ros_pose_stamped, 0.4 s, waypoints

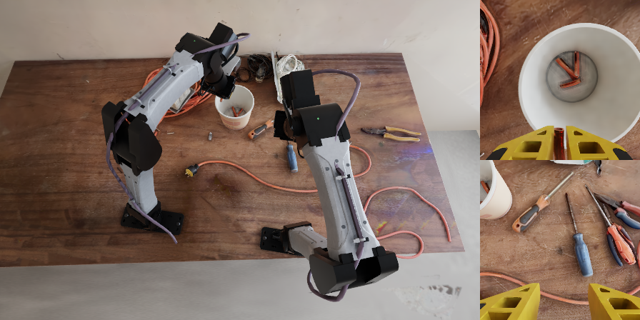R 276 -156 254, 45 -1 -89, 1 -100 1, 33. L 413 55 178, 28 -11 -95, -28 -96 3, 7. Camera -46 -70 826, 35 5 -94, 16 -99 0
right_pose: {position: {x: 0.2765, y: -0.1562, z: 0.2535}, orientation: {x: 0.972, y: 0.004, z: 0.233, w: 0.004}}
right_gripper: {position: 0.0330}
left_pose: {position: {x: 0.4135, y: 0.0552, z: 0.1778}, orientation: {x: 0.978, y: -0.140, z: 0.149, w: 0.035}}
left_gripper: {position: 0.0071}

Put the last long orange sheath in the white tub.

right_pose: {position: {x: 0.2765, y: -0.1558, z: 0.2539}, orientation: {x: 0.972, y: 0.001, z: 0.236, w: 0.007}}
right_gripper: {position: 0.0342}
left_pose: {position: {x: 0.4428, y: 0.0164, z: 0.1307}, orientation: {x: 0.982, y: -0.124, z: 0.140, w: 0.024}}
left_gripper: {position: 0.0000}
